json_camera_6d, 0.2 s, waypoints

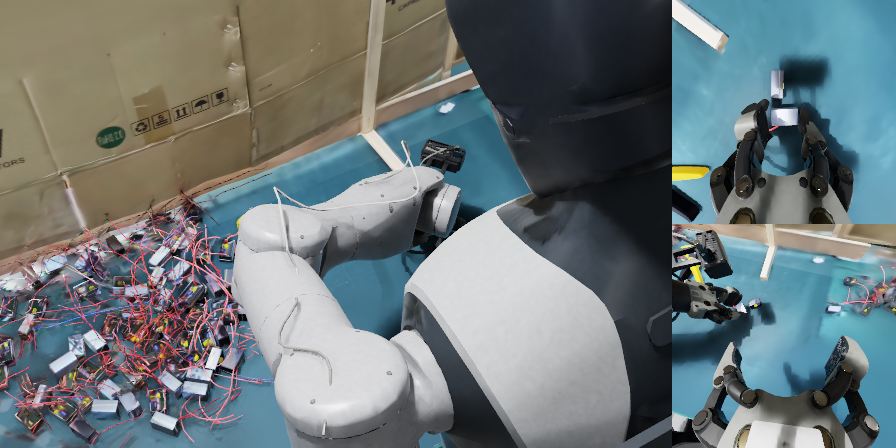R 358 -94 1358, -56 -8 83, 72 -53 44, 121. L 179 -5 1456, 21 10 97, 93 29 -23, 37. Camera 1171, 0 -62 -78
{"right": {"position": [0.358, -0.094, 1.358], "rotation": [-0.408, -0.841, -0.354, 0.725, -0.534, 0.435], "gripper": 0.121}, "left": {"position": [0.179, -0.005, 1.456], "rotation": [0.299, -0.954, 0.028, 0.930, 0.285, -0.231], "gripper": 0.037}}

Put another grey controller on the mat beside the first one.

{"right": {"position": [0.358, -0.094, 1.358], "rotation": [-0.408, -0.841, -0.354, 0.725, -0.534, 0.435], "gripper": 0.121}, "left": {"position": [0.181, -0.001, 1.461], "rotation": [0.300, -0.953, 0.023, 0.930, 0.287, -0.231], "gripper": 0.000}}
